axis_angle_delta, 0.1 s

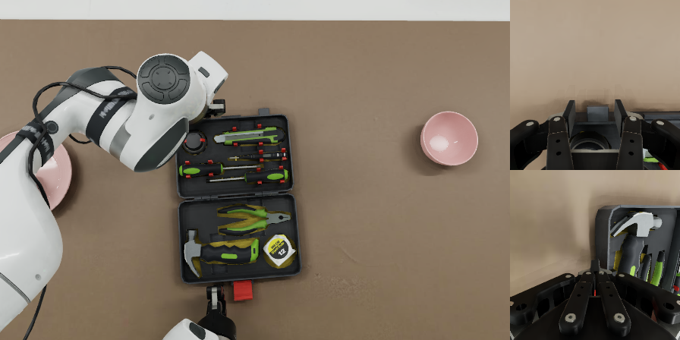R 325 64 30, 49 2 -87, 87 5 49, 0. L 701 117 35, 17 0 -99, 6 -100 1, 47. Camera 439 7 869, 16 -2 -99, -1 -100 2

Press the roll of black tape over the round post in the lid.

right position: 0.2 0.6 -0.1; rotation: 0.72 -0.51 0.47 1.0; gripper: 0.0
left position: 0.3 0.0 -0.5; rotation: 0.82 -0.10 0.56 0.7; gripper: 4.6
